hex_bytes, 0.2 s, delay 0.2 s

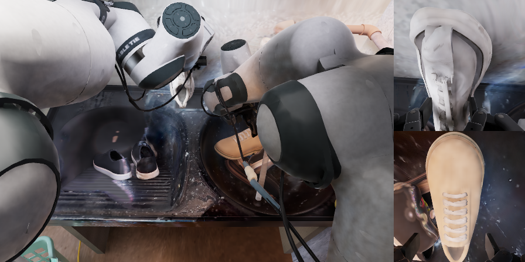R 199 731 573, 27 96 -6, -46 19 87, 89. L -37 516 640, -4 79 61, 100 1 5, 56. Camera 707, 2 79 61, 100 -2 0

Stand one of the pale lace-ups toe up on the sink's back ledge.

7FC7FC80080080080000081880F8768258007FBCF3
